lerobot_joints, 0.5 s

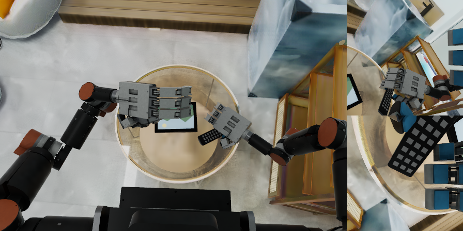R joints -6 81 99 80 -60 -72 -24, 451 -196 97, 21 -26 -94, -93 -34 -12, 24, tips -99 -61 139, -101 -115 137, -62 -109 118, -38 -126 116. L joints -141 -90 -58 60 -136 -75 -62, 409 27 400, 42 -57 -71, 14 -72 67, 75, tips -102 55 141, -119 146 144, -89 159 142, -60 172 138. Camera 57 -5 1236, 37 2 -93, 3 -100 -1
{"right_j1.pos": -6.4, "right_j2.pos": 81.3, "right_j3.pos": 98.7, "right_j4.pos": 79.5, "right_j5.pos": -59.6, "right_j6.pos": -71.9, "right_j7.pos": -23.8, "right_grip.pos": 17, "right_thumb_x.pos": -99.0, "right_thumb_y.pos": -61.0, "right_thumb_z.pos": 138.9, "right_index_x.pos": -101.4, "right_index_y.pos": -114.5, "right_index_z.pos": 137.0, "right_middle_x.pos": -61.9, "right_middle_y.pos": -108.6, "right_middle_z.pos": 118.4, "right_ring_x.pos": -37.6, "right_ring_y.pos": -126.0, "right_ring_z.pos": 116.5, "left_j1.pos": -141.1, "left_j2.pos": -89.9, "left_j3.pos": -57.5, "left_j4.pos": 59.6, "left_j5.pos": -136.3, "left_j6.pos": -75.3, "left_j7.pos": -62.1, "left_grip.pos": 51, "left_thumb_x.pos": -101.6, "left_thumb_y.pos": 54.7, "left_thumb_z.pos": 141.2, "left_index_x.pos": -118.5, "left_index_y.pos": 145.9, "left_index_z.pos": 143.7, "left_middle_x.pos": -89.1, "left_middle_y.pos": 159.2, "left_middle_z.pos": 142.0, "left_ring_x.pos": -59.5, "left_ring_y.pos": 171.5, "left_ring_z.pos": 138.3}

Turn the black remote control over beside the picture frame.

{"right_j1.pos": -3.1, "right_j2.pos": 74.5, "right_j3.pos": 102.3, "right_j4.pos": 67.5, "right_j5.pos": -88.3, "right_j6.pos": -75.3, "right_j7.pos": 15.6, "right_grip.pos": 15, "right_thumb_x.pos": -99.1, "right_thumb_y.pos": -61.1, "right_thumb_z.pos": 138.9, "right_index_x.pos": -101.2, "right_index_y.pos": -114.3, "right_index_z.pos": 136.9, "right_middle_x.pos": -61.9, "right_middle_y.pos": -108.6, "right_middle_z.pos": 118.4, "right_ring_x.pos": -37.5, "right_ring_y.pos": -125.9, "right_ring_z.pos": 116.4, "left_j1.pos": -141.1, "left_j2.pos": -89.9, "left_j3.pos": -57.5, "left_j4.pos": 59.6, "left_j5.pos": -136.3, "left_j6.pos": -75.3, "left_j7.pos": -62.1, "left_grip.pos": 53, "left_thumb_x.pos": -101.2, "left_thumb_y.pos": 54.6, "left_thumb_z.pos": 141.3, "left_index_x.pos": -118.0, "left_index_y.pos": 145.0, "left_index_z.pos": 143.6, "left_middle_x.pos": -88.7, "left_middle_y.pos": 158.5, "left_middle_z.pos": 141.9, "left_ring_x.pos": -59.2, "left_ring_y.pos": 171.0, "left_ring_z.pos": 138.2}
